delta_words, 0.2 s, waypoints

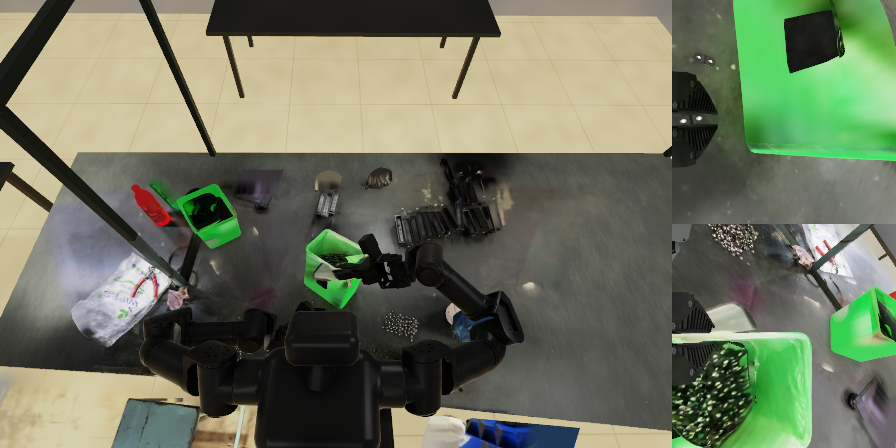R 15 1109 444, -71 67 22, 54 33 77, 7. L -34 1286 350, 46 72 52, 75 0 -66, 9. Camera 1338, 1 87 49, 100 -1 0

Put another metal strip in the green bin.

R down 2 near 2 tipaway 0 close 7 L left 7 up 28 away 7 tipnear 2 cw 4 tipleft 2 close 9
